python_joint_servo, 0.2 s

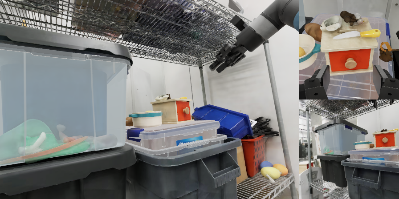R joints -222 -88 103 -152 -43 -34, 644 -158 460, 86 21 -47, 23 -97 0, 50. Camera 276 345 287, 88 -47 12, -46 -88 -8
arm.servo_j([-3.874, -1.538, 1.797, -2.652, -0.755, -0.593])
arm.gripper.move(0.050)

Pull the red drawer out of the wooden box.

arm.servo_j([-3.871, -1.526, 1.797, -2.663, -0.756, -0.589])
